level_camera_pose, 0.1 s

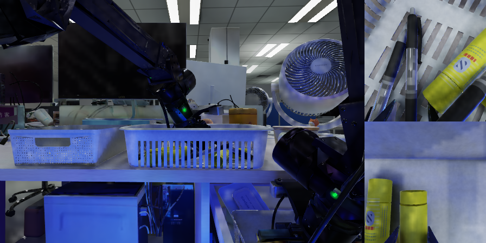R 191 231 319, 2 85 53, 100 -1 -4, 23. L 52 86 535, 49 83 26, 40 6 -91, 29. Camera 103, 0 2 100, 100 0 0
R548558330502585553600499496023 L513521384549583526540506409029

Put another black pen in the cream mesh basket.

R547558330501585553600500497000 L513521384548583527541506409030
